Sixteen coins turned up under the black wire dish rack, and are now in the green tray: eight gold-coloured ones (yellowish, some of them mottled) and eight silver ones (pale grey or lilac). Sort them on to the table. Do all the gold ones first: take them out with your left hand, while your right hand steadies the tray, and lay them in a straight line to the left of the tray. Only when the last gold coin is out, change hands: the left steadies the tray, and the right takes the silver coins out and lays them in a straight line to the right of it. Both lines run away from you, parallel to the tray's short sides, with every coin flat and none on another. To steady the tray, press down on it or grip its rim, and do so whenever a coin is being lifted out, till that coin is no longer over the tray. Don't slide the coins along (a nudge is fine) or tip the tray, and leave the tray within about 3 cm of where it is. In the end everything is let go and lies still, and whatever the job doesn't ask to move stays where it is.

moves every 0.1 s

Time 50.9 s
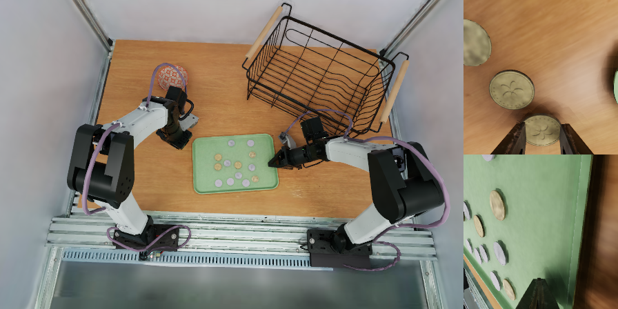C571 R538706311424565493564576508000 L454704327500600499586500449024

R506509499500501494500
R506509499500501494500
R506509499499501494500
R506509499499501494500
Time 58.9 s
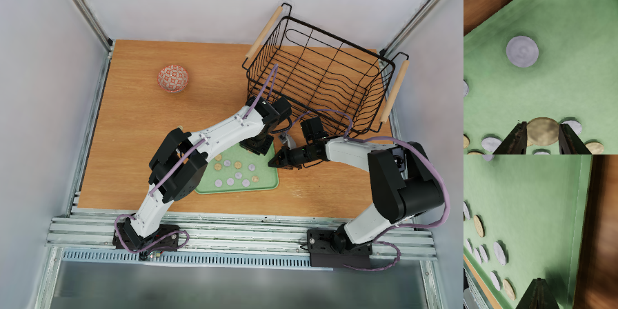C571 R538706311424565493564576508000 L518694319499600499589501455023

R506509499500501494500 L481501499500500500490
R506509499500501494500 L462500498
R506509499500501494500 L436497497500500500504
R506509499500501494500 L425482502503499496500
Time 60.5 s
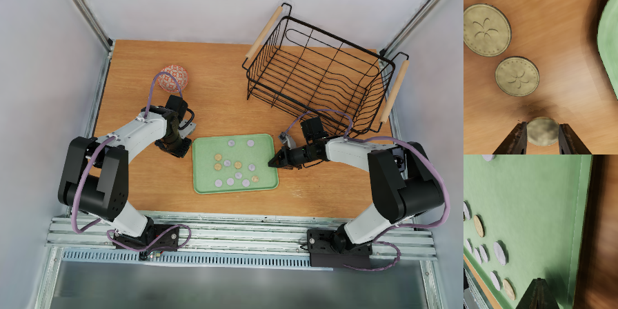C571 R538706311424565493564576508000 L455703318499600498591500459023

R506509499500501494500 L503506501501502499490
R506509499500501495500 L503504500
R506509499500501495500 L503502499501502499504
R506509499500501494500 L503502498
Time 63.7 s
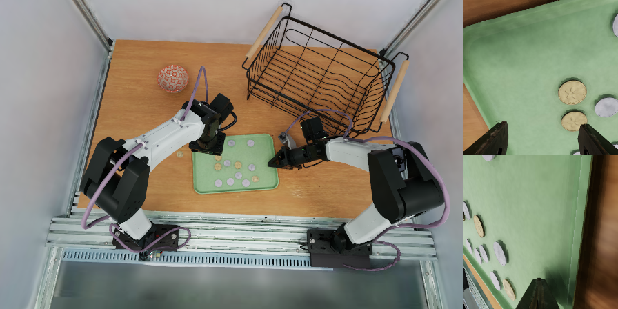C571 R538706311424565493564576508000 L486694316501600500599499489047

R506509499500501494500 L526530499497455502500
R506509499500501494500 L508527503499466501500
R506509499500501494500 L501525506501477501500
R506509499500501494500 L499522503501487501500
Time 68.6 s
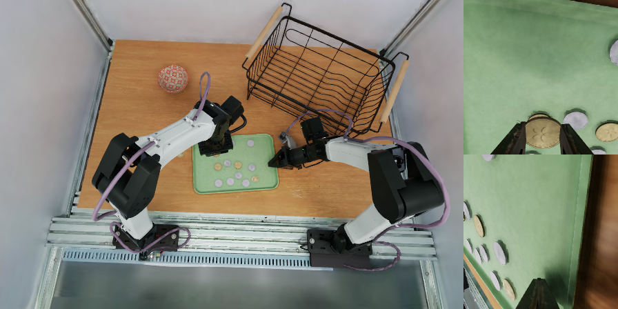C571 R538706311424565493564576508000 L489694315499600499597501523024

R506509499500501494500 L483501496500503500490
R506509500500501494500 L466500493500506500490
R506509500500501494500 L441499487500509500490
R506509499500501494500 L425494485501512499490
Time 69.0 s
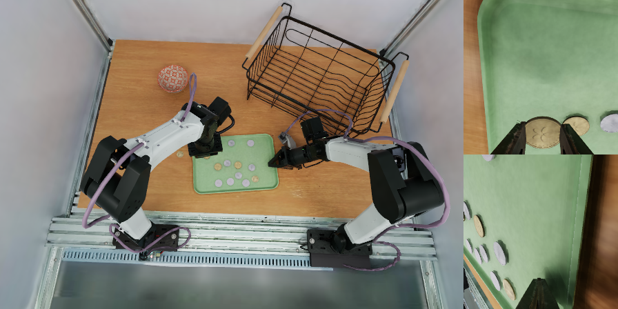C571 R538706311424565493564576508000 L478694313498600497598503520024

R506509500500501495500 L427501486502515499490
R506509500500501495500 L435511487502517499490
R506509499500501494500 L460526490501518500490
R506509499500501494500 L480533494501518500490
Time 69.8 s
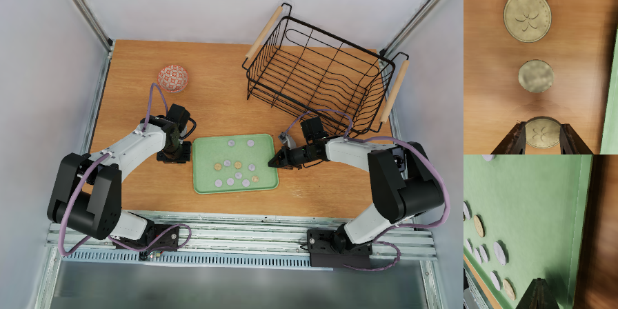C571 R538706311424565493564576508000 L457701310500600500600500500024

R506509499500501494500 L500514498
R506509499500501494500 L499511496
R506509499500501494500 L499509495
R506509499500501494500 L498509494
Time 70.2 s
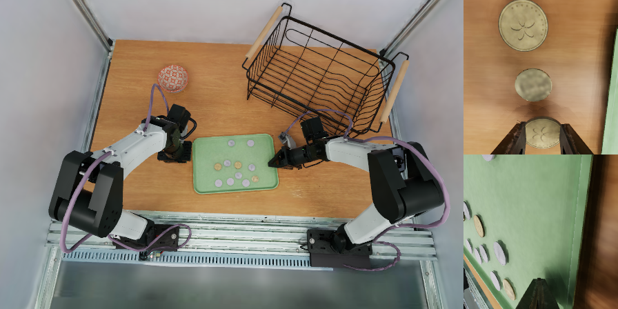C571 R538706311424565493564576508000 L458702311500600501600500499024

R506509499500501494500 L498509494
R506509500500501494500 L498509494
R506509499500501494500 L499507494
R506509499500501494500 L499505496
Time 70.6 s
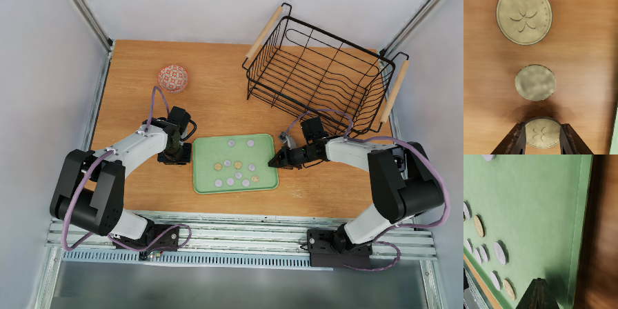C571 R538706311424565493564576508000 L457704310500600499600500499024

R506509500500501495500 L500502499
R506509500500501494500
R506509499500501494500
R506509499500501494500
R506509500500501494500
R506509500500501495500 L500501500
R506509500500501494500 L500503499
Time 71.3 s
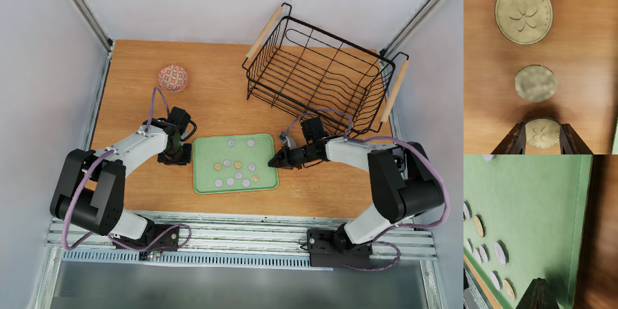C571 R538706311424565493564576508000 L457705310500600499600500499024

R506509500500501494500 L500503500500500500514
R506509499500501494500 L500502500500500500513
R506509500500501495500 L500501500500500500511
R506509500500501494500
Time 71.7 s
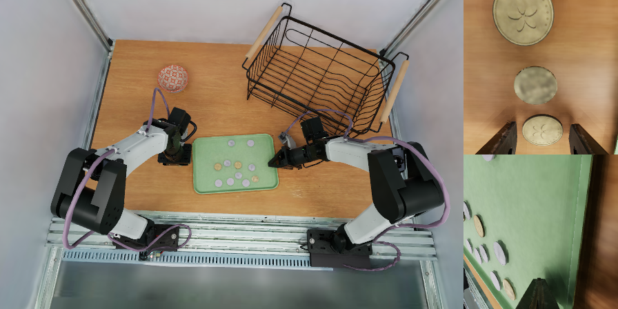C571 R538706311424565493564576508000 L457705310500600499600500499036

R506509499500501494500
R506509499500501494500
R506509500500501494500
R506509500500501494500 L500499500
R506509500500501495500 L500486500
R506509500500501494500 L500473500
R506509500500501494500 L512461500500506500512
R506509499500501494500 L525452503502512499512
R506509500500501494500 L551460501503518499507
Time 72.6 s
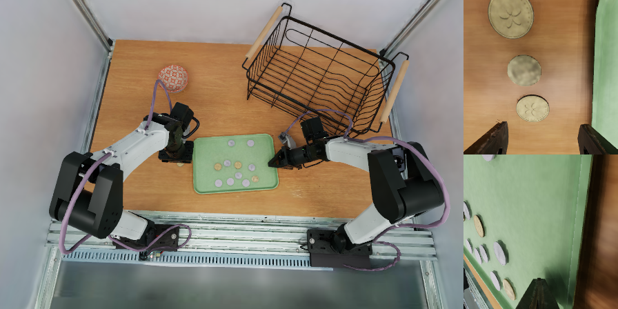C571 R538706311424565493564576508000 L461698310500600499600500493047

R506509500500501495500 L570473495501522500500
R506509500500501495500 L577490492500522500500
R506509500500501494500 L574503494499520501500
R506509499500501494500 L547516498499516501500
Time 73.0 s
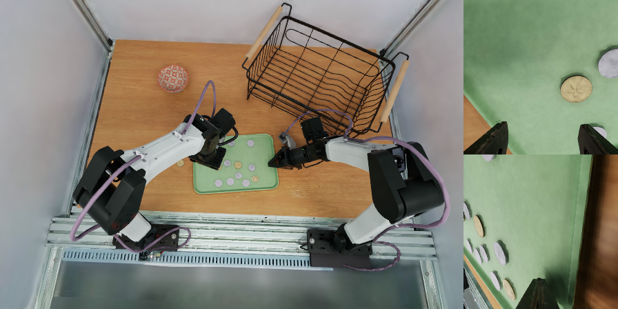C571 R538706311424565493564576508000 L485696307499600498593500464047

R506509499500501494500 L527521503500515500500
R506509500500501494500 L511518507502509499500
R506509499500501494500 L507514508503506498500
R506509499500501494500 L504511505502503498500
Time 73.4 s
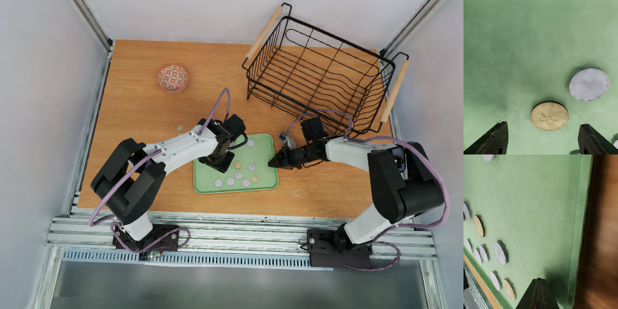C571 R538706311424565493564576508000 L489702307499600498590500456047

R506509500500501494500 L502510504
R506509500500501494500 L501508503
R506509500500501494500 L502507502
R506509500500501495500 L501504502
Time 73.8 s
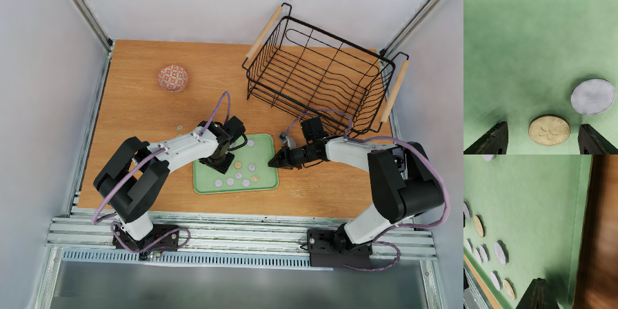C571 R538706311424565493564576508000 L489705307499600498589500455047

R506509500500501494500 L501502502
R506509500500501494500
R506509499500501494500
R506509500500501494500
R506509500500501495500
R506509500500501494500
R506509500500501494500
R506509499500501494500
R506509500500501494500
R506509500500501494500
R506509500500501494500
R506509500500501494500
R506509500500501494500
R506509500500501494500 L500501500
R506509500500501494500 L500501500500500501468
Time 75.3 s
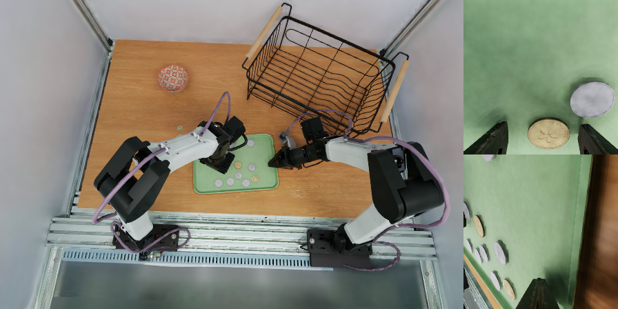C571 R538706311424565493564576508000 L489705308499600499589500455042

R506509500500501494500 L500501500500500501468
R506509500500501494500 L499501500500500501480
R506509500500501495500 L500501500500500501492
R506509500500501494500 L500501500500500501492
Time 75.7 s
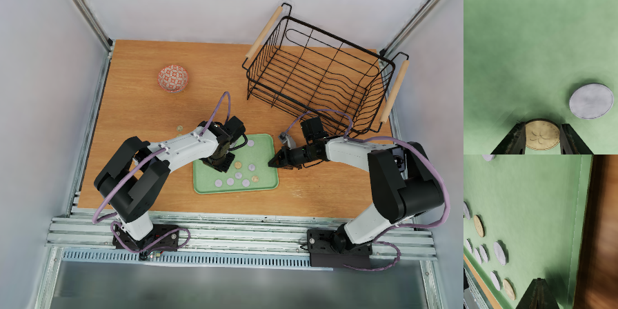C571 R538706311424565493564576508000 L489705308500600499589500455024

R506509500500501494500 L500501500500500500492
R506509499500501494500 L500488500
R506509500500501494500 L500474500
R506509500500501494500 L497466499
R506509500500501494500 L495459500
R506509500500501494500 L496464501
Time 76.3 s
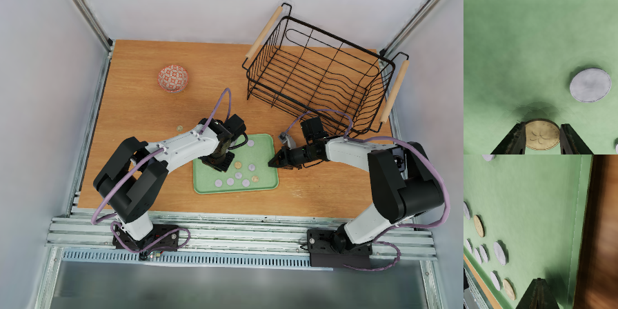C571 R538706311424565493564576508000 L488702307497600496589501455024

R506509500500501494500 L497469502503500498490
R506509500500501494500 L500475503503500498490
R506509500500501494500 L501479503503500498490
R506509500500501494500 L502480504504500497490
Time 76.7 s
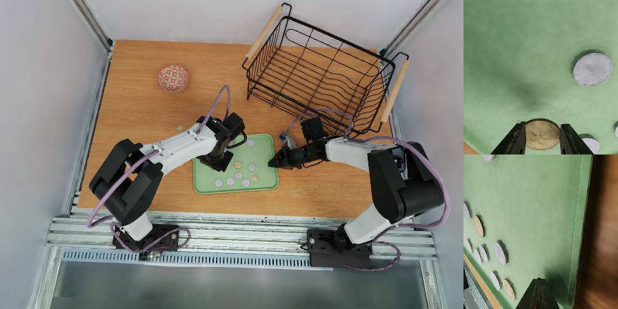C571 R538706311424565493564576508000 L487699306497600495589501455024

R506509500500501495500 L502480505504500497490
R506509500500501494500 L502482505504500497490
R506509500500501494500 L502487504503500498490
R506509499500501494500 L500495502
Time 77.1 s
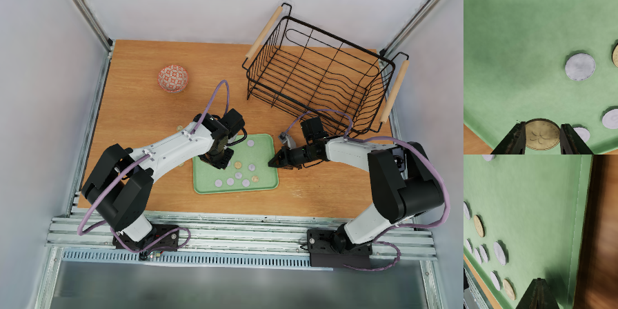C571 R538706311424565493564576508000 L488694307500600499589500455024

R506509500500501494500
R506509500500501494500 L498503500
R506509500500501495500 L499503500
R506509500500501494500 L500503500
R506509500500501494500 L500503500
R506509499500501494500 L500503500
R506509500500501494500 L500503500
R506509500500501494500 L500502500
R506509500500501494500 L500502500
R506509500500501494500 L500502500
R506509500500501494500 L484501496
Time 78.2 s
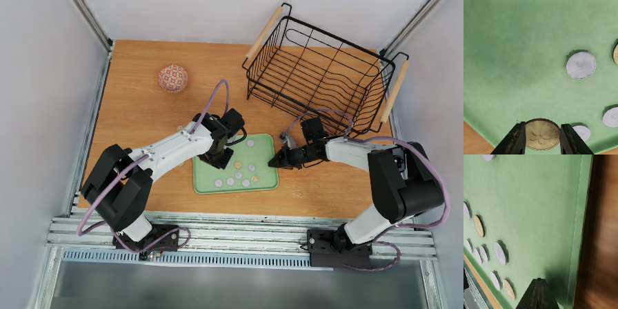C571 R538706311424565493564576508000 L488694307500600499589500455024

R506509500500501494500 L467500493
R506509500500501494500 L443498487
R506509500500501494500 L430492484
R506509500500501494500 L433498486503501498490
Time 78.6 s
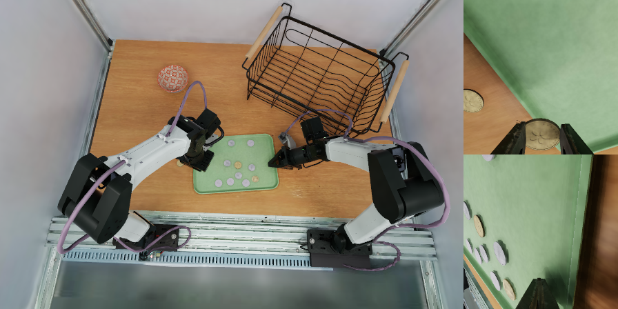C571 R538706311424565493564576508000 L470694304499600497591500459024

R506509500500501494500 L440509487503503498490
R506509500500501494500 L463523490501504499490
R506509500500501494500 L483530495501505500490
R506509500500501494500 L499524501502505499490
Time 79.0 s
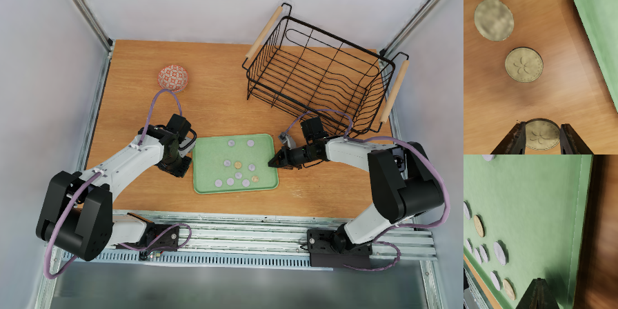C571 R538706311424565493564576508000 L456699301499600497592500460024

R506509500500501494500 L503520504503504499490
R506509500500501494500 L503515503502502499490
R506509500500501494500 L502512501
R506509500500501494500 L502509499
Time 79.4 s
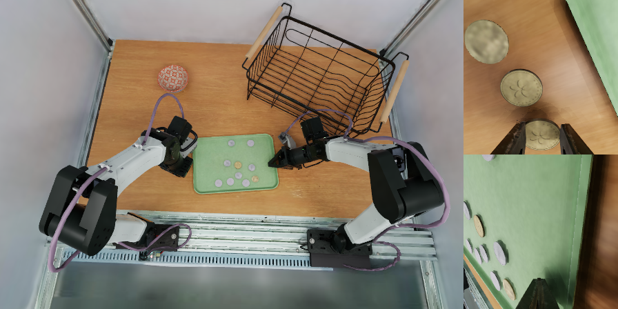C571 R538706311424565493564576508000 L457703303500600500591500458024

R506509500500501494500 L502507497
R506509500500501494500 L502506496
R506509500500501494500 L501505495
R506509500500501494500 L501505495
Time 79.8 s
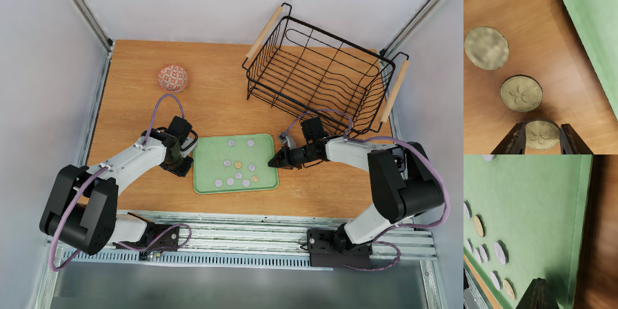C571 R538706311424565493564576508000 L457703303500600501591500458024

R506509500500501494500 L500505495
R506509500500501494500 L500504495
R506509500500501494500 L501502497
R506509500500501494500 L501501499
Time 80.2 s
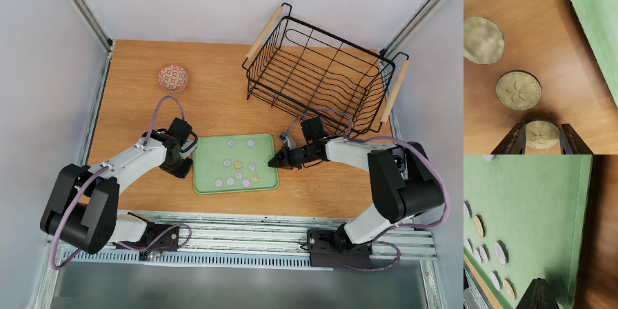C571 R538706311424565493564576508000 L457705302500600499591500458024

R506509500500501494500
R506509500500501494500
R506509500500501494500
R506509500500501494500
R506509500500501494500 L500502499
R506509500500501494500 L501504499
R506509500500501494500 L500503499500500500514
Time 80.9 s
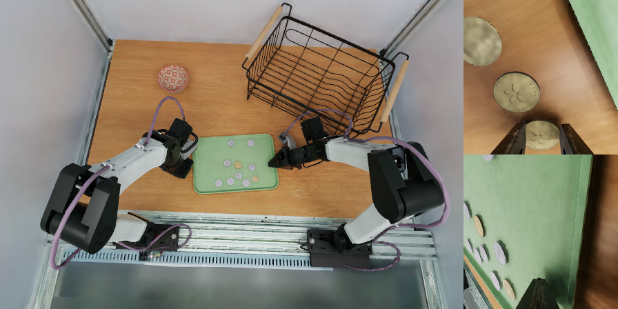C571 R538706311424565493564576508000 L457705302500600499591500458025

R506509500500501494500 L501502500500500500513
R506509500500501494500 L501500501500500500511
R506509500500501494500 L501499501
R506509500500501494500 L500485501
R506509500500501494500 L500472501
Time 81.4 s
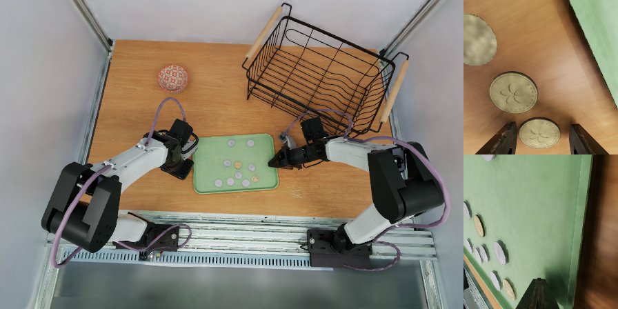C571 R538706311424565493564576508000 L457705301499600498590500457036

R506509500500501494500 L513460504500503500509
R506509500500501494500 L527452508502507499509
R506509500500501494500 L554462511502511499506
R506509500500501494500 L570477509500512500500
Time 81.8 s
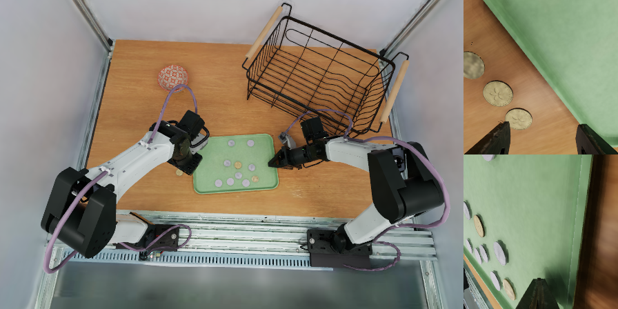C571 R538706311424565493564576508000 L468694305501600501585500447045

R506509500500501494500 L581490509498511501500
R506509500500501494500 L583497511497509502500
R506509500500501494500 L580500513499508501500
R506509500500501494500 L577500515500508500500
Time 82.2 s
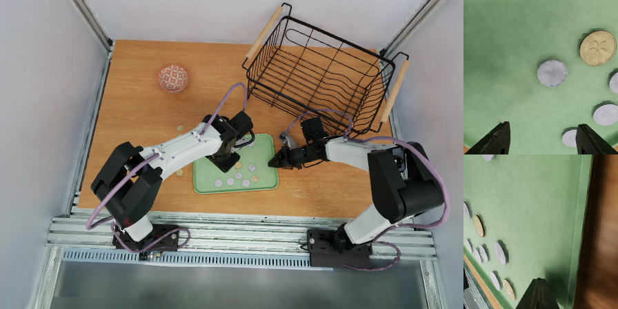C571 R538706311424565493564576508000 L496695308499600499575500433045

R506509500500501494500 L552510510500508500500
R506509500500501494500 L529519506500508501500
R506509500500501494500 L507520502499504501500
R506509500500501494500 L502516504
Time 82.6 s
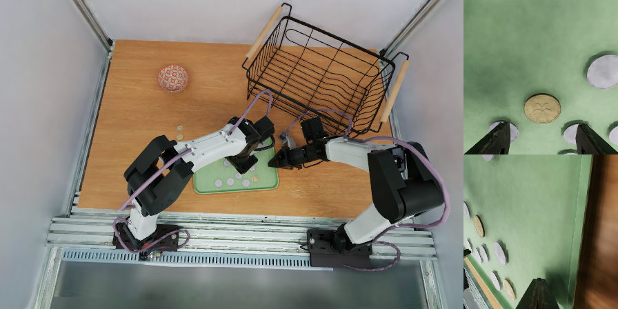C571 R538706311424565493564576508000 L507701308498600498569500427045

R506509500500501494500 L501512504
R506509500500501494500 L500510503
R506509500500501494500 L500509504
R506509500500501494500 L500508503
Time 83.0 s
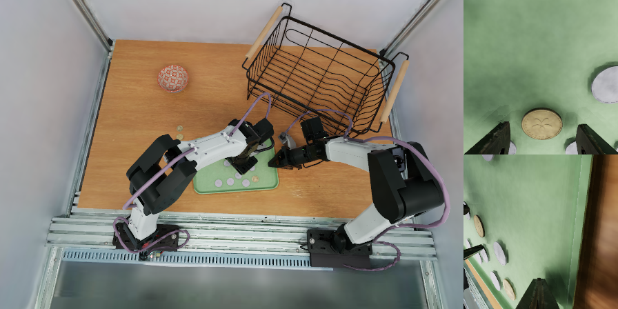C571 R538706311424565493564576508000 L507704309499600499568500427045

R506509500500501494500 L499505503
R506509500500501494500 L499503502
R506509500500501494500 L499501502
R506509500500501494500 L499501502
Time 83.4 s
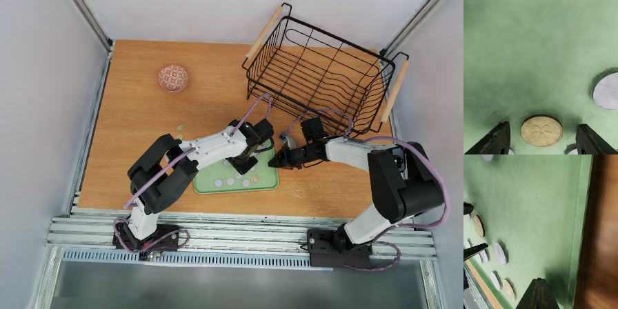C571 R538706311424565493564576508000 L507705309499600499568500427045

R506509500500501494500 L498501502
R506509500500501494500 L498501502
R506509500500501494500 L498501501
R506509500500501494500 L498501501
R506509500500501494500 L498501501
R506509500500501494500 L498501501
R506509500500501494500
R506509500500501494500
R506509500500501494500
R506509500500501494500 L499501500500500500471
R506509500500501494500 L499501500500500500471
R506509500500501494500 L500501499500500500481
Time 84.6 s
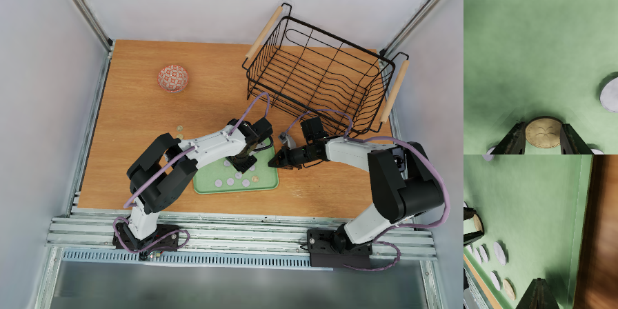C571 R538706311424565493564576508000 L507705310499600499569500427025

R506509500500501494500 L500501498500501500492
R506509500500501494500 L500501498500501500492
R506509500500501494500 L500501498500501500492
R506509500500501494500 L500487498
R506509500500501494500 L500474497
R506509500500501494500 L497466497
R506509500500501494500 L495458497
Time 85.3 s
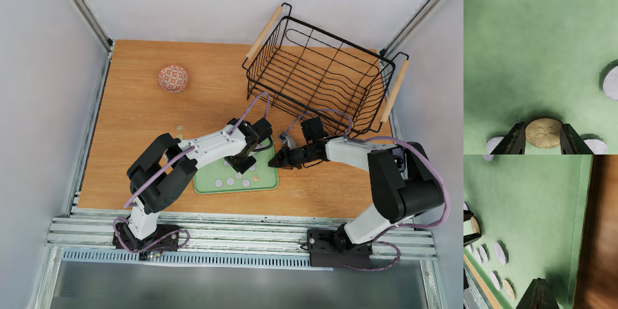C571 R538706311424565493564576508000 L505704308496600497568500427025

R506509500500501494500 L500460500
R506509500500501494500 L503463503503500497490
R506509500500501494500 L505470504504500496490
R506509500500501494500 L506476504503500497490
